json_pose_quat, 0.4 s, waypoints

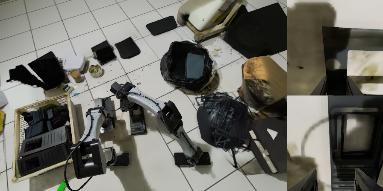R 284 129 91, 2 3 -100, 12 -99 -3, 44. L 184 260 53, 2 -1 -100, 96 26 2, 21. Camera -85 28 963, 47 1 -88, -1 -100 -2
{"right": {"position": [0.284, 0.129, 0.091], "rotation": [0.016, -0.998, -0.062, -0.012], "gripper": 0.044}, "left": {"position": [0.184, 0.260, 0.053], "rotation": [0.011, 0.607, 0.795, 0.001], "gripper": 0.021}}

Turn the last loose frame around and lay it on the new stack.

{"right": {"position": [0.281, 0.094, 0.133], "rotation": [0.008, -0.998, -0.061, -0.001], "gripper": 0.045}, "left": {"position": [0.204, 0.247, 0.083], "rotation": [0.001, 0.739, 0.674, 0.000], "gripper": 0.007}}
